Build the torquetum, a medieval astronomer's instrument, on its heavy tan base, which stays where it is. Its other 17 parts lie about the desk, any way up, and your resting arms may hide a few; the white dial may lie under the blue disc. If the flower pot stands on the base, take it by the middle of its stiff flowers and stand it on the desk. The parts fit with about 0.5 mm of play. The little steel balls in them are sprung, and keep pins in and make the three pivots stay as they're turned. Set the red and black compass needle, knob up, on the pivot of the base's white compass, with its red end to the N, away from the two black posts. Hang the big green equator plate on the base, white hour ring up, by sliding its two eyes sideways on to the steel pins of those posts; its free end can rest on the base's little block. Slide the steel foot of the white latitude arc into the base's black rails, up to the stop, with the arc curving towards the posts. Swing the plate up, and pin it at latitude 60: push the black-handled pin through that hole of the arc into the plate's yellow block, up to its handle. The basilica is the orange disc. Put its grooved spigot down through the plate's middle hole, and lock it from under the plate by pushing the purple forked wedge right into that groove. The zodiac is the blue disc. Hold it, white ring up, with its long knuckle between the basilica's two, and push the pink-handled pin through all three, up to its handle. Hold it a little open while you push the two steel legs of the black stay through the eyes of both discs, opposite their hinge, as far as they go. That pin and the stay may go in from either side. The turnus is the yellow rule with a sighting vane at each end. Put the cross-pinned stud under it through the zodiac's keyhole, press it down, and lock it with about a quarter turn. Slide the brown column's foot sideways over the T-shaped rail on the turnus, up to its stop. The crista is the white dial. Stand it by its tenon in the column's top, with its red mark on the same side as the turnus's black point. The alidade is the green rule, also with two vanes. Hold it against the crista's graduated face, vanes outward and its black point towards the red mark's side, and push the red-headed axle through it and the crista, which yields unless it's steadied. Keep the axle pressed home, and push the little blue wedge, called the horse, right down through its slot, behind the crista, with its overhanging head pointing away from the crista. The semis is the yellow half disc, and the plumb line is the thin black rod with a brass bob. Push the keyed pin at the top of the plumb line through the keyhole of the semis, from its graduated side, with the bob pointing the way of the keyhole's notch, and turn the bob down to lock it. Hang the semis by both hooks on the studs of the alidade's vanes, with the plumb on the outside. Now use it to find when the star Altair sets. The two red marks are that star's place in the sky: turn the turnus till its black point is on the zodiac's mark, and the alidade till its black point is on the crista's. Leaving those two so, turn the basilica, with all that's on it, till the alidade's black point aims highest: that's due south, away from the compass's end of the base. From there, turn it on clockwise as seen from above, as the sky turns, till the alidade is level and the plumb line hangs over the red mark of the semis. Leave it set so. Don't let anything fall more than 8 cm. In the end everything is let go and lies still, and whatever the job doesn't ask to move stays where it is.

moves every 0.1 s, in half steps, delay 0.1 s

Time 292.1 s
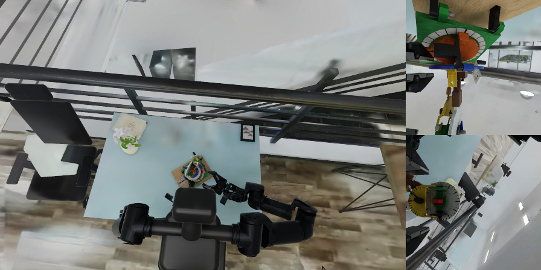C568 R505783296411506545534441574079e618738236 L491823296545490589489401495019e405778232

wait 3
L507500513
L513498525
L517496534
L517496536
L513496531
